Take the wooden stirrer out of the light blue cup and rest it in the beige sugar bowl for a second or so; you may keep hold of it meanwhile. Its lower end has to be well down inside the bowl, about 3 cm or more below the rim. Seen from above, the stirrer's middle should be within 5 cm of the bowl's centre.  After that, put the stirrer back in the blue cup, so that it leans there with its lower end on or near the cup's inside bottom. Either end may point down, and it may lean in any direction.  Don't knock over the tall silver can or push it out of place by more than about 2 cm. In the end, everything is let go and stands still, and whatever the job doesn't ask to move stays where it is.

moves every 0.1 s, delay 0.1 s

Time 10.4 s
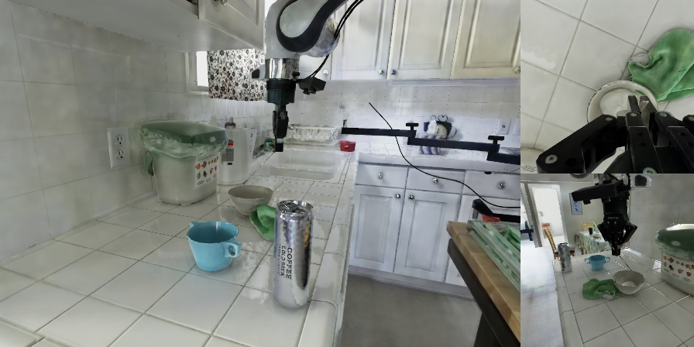C514 R516535440500600501505501400005e610423379

R501498498
R501499498
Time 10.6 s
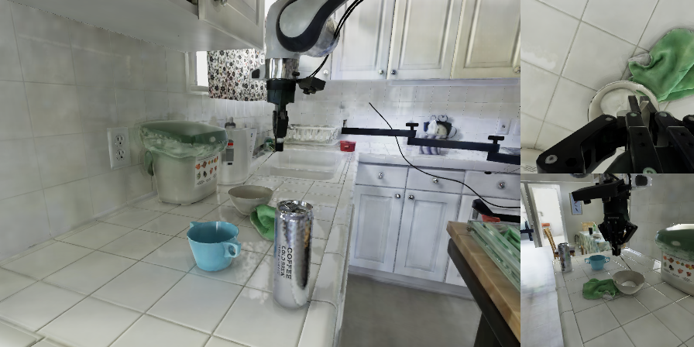C514 R516535440500600500504500400005e610423380

R501499498
R501499498
R501499498
R501499498
R501499498
R501513499
R501524499
R500532500
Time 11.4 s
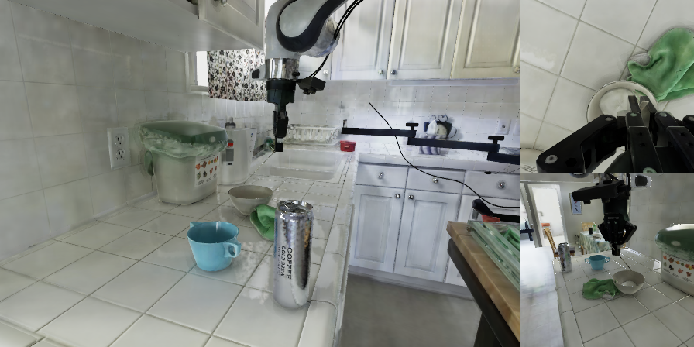C514 R517536439500600500504500400005e609423380

R498529502
R496529504
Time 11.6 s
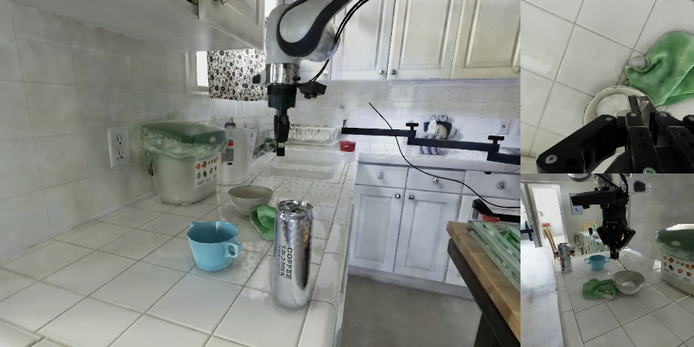C514 R518539439501600499504499400005e609424380

R495526505
R494524505
